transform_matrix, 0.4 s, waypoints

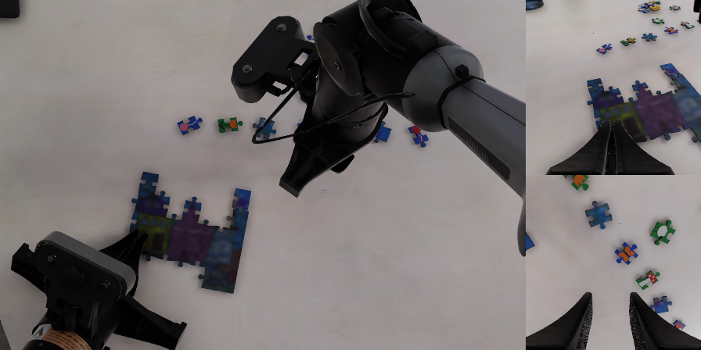R 307 -122 45, 0 0 -100, 80 -60 0, 30. L 214 64 12, 78 -38 -50, -44 -90 -1, 2. Camera 19 -10 831, 31 -6 -95, -1 -100 6
right matrix: 0.600 0.800 0.002 0.307 0.800 -0.600 -0.004 -0.122 -0.002 0.004 -1.000 0.045; gripper: 0.030
left matrix: 0.448 -0.443 0.776 0.214 -0.230 -0.897 -0.379 0.064 0.864 -0.009 -0.504 0.012; gripper: 0.002

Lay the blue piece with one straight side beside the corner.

right matrix: 0.752 0.659 0.002 0.326 0.659 -0.752 0.005 -0.160 0.005 -0.003 -1.000 0.043; gripper: 0.031
left matrix: 0.456 -0.446 0.770 0.213 -0.236 -0.895 -0.378 0.065 0.858 -0.010 -0.513 0.010; gripper: 0.001
